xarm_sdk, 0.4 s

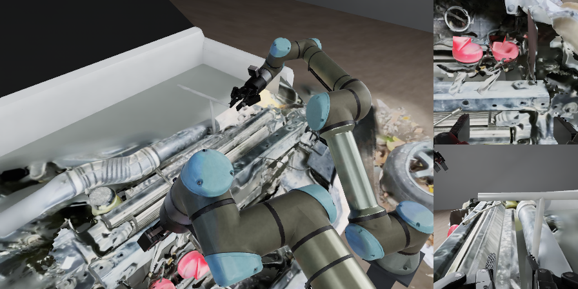R 728 -289 252, -6 97 -24, 100 4 -7, 34. L 388 349 363, 46 2 -89, 1 100 3, 87. Camera -18 610 993, 53 -57 -63, -73 -69 0
right.set_servo_cartesian([727.6, -288.6, 252.0, -163.0, -75.2, 75.8])
right.set_gripper_position(330)
left.set_servo_cartesian([387.5, 349.5, 362.9, 178.2, 27.3, 178.7])
left.set_gripper_position(845)

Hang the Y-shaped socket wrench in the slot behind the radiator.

right.set_servo_cartesian([727.5, -288.5, 251.9, -162.9, -75.3, 75.7])
left.set_servo_cartesian([409.9, 331.5, 359.0, 175.3, 25.5, 178.6])
